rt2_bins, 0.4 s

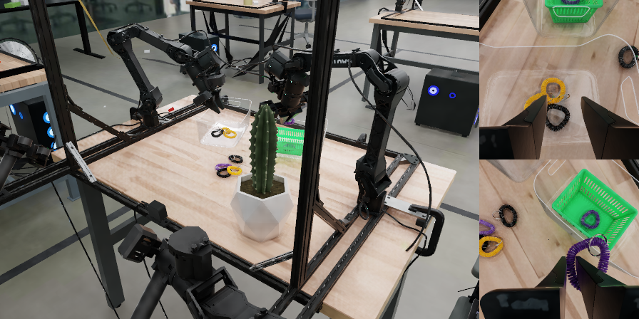R 74 -121 174, 25 34 -91, 88 -47 7, 10. L 119 194 123, 19 -53 -82, -94 -35 1, 33. Camera -941 -711 695, 69 53 -50, 61 -80 0

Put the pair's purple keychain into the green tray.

0 136 140 119 118 129 143 246 128 128 128 128 128 128 146
